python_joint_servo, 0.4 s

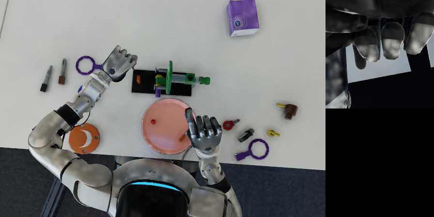R joints 19 -32 25 -44 -76 16 -51, 208 -68 287, 87 48 8, 10 -1 -100, 40, tips -15 -71 126, -15 -124 125, -1 -82 78, 13 -84 74, 29 -88 66. L joints -35 65 -56 -4 44 11 6, 366 135 112, 37 -21 -90, 66 -62 42, 19, tips 22 75 132, 19 106 131, 20 80 83, 32 82 74, 44 86 63. Camera 132 -11 899, 12 2 -99, 13 -99 0
right.servo_j([0.329, -0.554, 0.437, -0.767, -1.322, 0.273, -0.896])
right.gripper.move(0.040)
right.move_thumb(-0.015, -0.071, 0.126)
right.move_index(-0.015, -0.124, 0.125)
right.move_middle(-0.001, -0.082, 0.078)
right.move_ring(0.013, -0.084, 0.074)
right.move_little(0.029, -0.088, 0.066)
left.servo_j([-0.616, 1.142, -0.986, -0.072, 0.775, 0.185, 0.101])
left.gripper.move(0.019)
left.move_thumb(0.022, 0.075, 0.132)
left.move_index(0.019, 0.106, 0.131)
left.move_middle(0.020, 0.080, 0.083)
left.move_ring(0.032, 0.082, 0.074)
left.move_little(0.044, 0.086, 0.063)

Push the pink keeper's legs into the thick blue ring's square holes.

right.servo_j([0.293, -0.450, 0.587, -0.761, -1.648, 0.289, -0.878])
right.gripper.move(0.044)
right.move_ring(0.013, -0.084, 0.073)
left.servo_j([-0.594, 1.186, -0.890, -0.153, 0.564, 0.147, 0.056])
left.gripper.move(0.000)
left.move_middle(0.020, 0.080, 0.082)
